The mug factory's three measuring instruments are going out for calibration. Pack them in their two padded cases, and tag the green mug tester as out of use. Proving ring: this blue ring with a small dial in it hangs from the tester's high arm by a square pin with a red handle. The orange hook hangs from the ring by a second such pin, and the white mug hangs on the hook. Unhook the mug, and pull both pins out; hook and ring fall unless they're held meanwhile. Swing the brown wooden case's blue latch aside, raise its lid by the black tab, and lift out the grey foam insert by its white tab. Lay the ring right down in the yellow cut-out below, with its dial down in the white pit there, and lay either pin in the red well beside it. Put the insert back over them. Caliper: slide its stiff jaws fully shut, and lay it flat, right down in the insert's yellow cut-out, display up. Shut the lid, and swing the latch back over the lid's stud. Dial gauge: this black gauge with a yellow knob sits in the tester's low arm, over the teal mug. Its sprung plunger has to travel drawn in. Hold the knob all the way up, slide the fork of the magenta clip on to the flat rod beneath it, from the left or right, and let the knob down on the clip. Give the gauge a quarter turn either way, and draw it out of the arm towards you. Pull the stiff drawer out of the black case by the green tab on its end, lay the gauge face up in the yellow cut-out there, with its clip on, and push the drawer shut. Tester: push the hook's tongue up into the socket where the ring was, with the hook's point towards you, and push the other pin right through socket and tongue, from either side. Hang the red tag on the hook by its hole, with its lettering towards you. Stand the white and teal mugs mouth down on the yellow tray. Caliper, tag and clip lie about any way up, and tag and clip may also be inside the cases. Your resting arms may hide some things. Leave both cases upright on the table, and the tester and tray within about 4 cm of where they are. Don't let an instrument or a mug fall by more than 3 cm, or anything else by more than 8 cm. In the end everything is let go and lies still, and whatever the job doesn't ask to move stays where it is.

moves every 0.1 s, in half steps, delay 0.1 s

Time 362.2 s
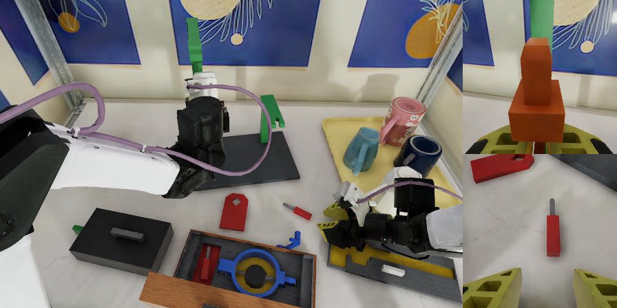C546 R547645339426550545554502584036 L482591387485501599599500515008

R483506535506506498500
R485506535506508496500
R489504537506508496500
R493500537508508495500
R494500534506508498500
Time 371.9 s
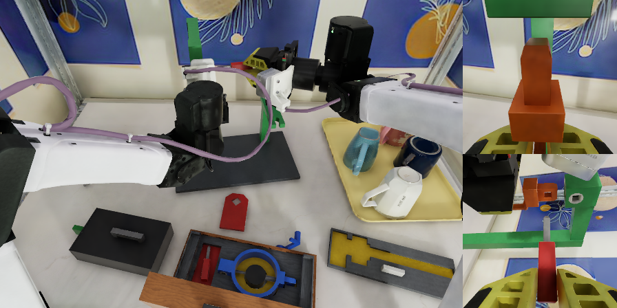C546 R504572383408506538497400509012 L482585386486505599599499514008

R492440507521502507490
R492440507519502507490
R492442507519502507490
R492442505519502507490
R494452502517502507490
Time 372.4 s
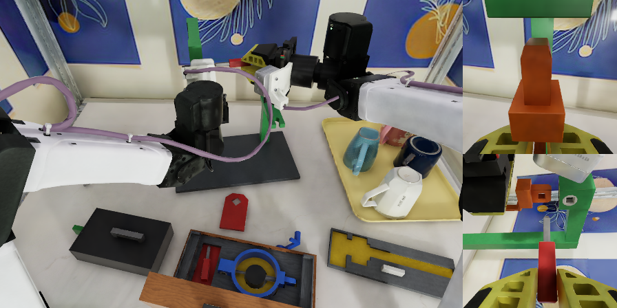C546 R504569383408505539497400506012 L482585386486505599599499514008

R496466500512502505490
R498482500506502504490
R500488500
R502492500
R502494500
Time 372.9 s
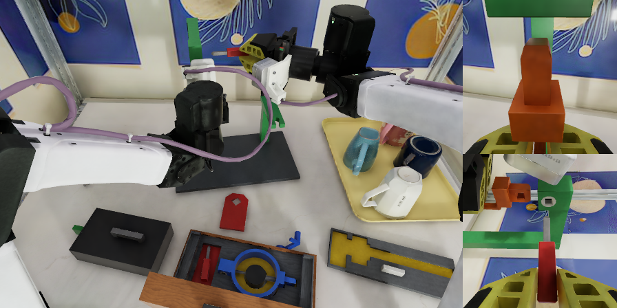C546 R503565384408500540499400499012 L482585386486505599599500514008

hold
hold
hold
hold
R496502496498498498490 L500496502502498502494
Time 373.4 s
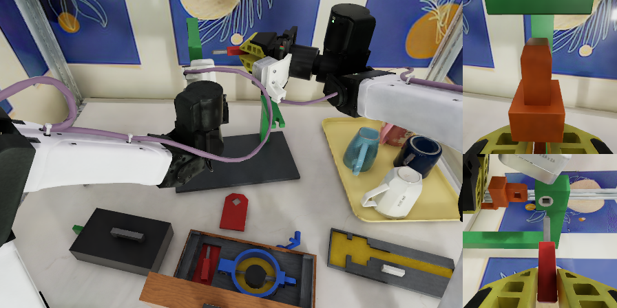C546 R503564384408500540500400500012 L482586386486505599599500514008

R490502495 L500492502504496502494
R485504493498496498490 L500490502506496502494
R481510491496496498490 L498488502506496502494
R486512495496496498490 L496484502506496502494
R492512499496498498490 L496484500506494502494
R496512500 L496488500504494502494
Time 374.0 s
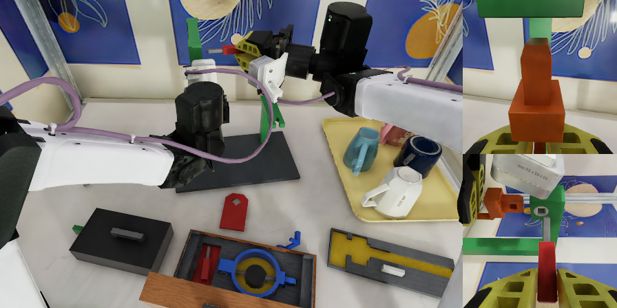C546 R501563383408499538500400499012 L482585387486502599599500514008

R496514502 L496490500504494502494
R496514502 L496492500504494502494
R496514502 L496490500504494500494
R496514502 L496492500
R498514502 L496492498
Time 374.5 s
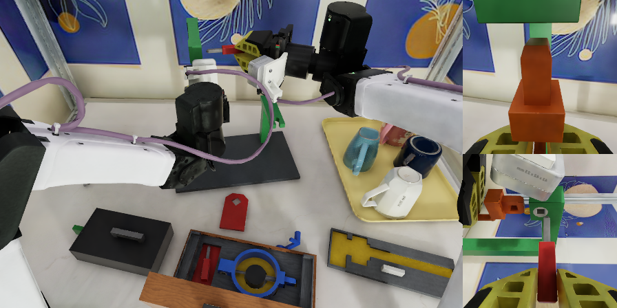C546 R500563382407499538500400499012 L482585387485501599599500515008

R498512502 L498492498
R500510500 L502492500
R500506500 L504494500
R500504500 L504494500
L504494500
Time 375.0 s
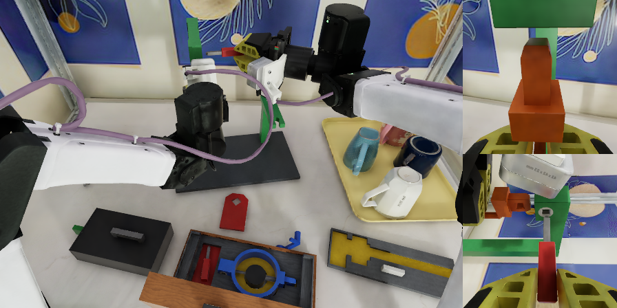C546 R500564383407500538500400500012 L481584387482501598598501518008

L504494500
L504494500
L504494502
L502494502
hold
hold
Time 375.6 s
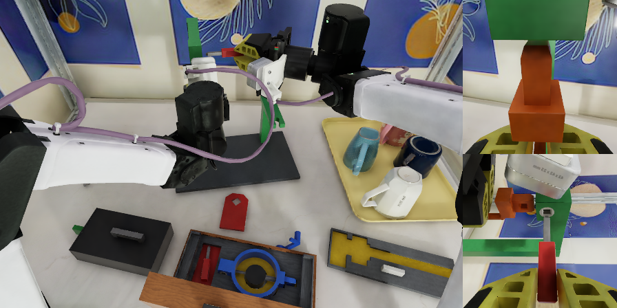C546 R500565383407501538500400501012 L482584387483500598598500517008

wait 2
L500498500498502502494
L500494502
L500488502
L500482500500502500494
L500482500
L498480498
L498478498502502500494
